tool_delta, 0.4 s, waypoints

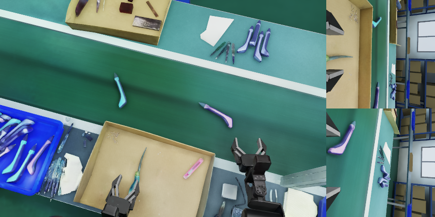R 315 996 237, 3 31 95, 100 -2 -3, 80. L -126 1021 91, 29 27 92, 96 -1 -29, 58. Camera 1108, 0 94 34, 100 0 0

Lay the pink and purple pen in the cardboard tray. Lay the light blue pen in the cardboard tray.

R501490523514491484480 L527476549509488493502
